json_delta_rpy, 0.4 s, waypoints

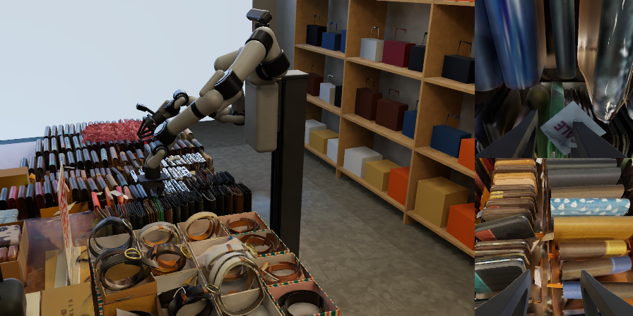R 492 -279 185, 77 0 -64, 0 -100 0, 44. L 513 205 84, 2 0 -100, -100 -4 -2, 26. Base. Camera 718 1821 830, -29 -89 -34, -95 31 0

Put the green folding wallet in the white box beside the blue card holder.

{"right": {"position": {"x": 0.0, "y": 0.0, "z": -0.1}, "rotation": {"roll": -0.1, "pitch": 0.0, "yaw": 0.0}, "grip": 0.50}, "left": {"position": {"x": -1.5, "y": -2.1, "z": -1.8}, "rotation": {"roll": -0.4, "pitch": 0.2, "yaw": -0.4}, "grip": 0.30}}
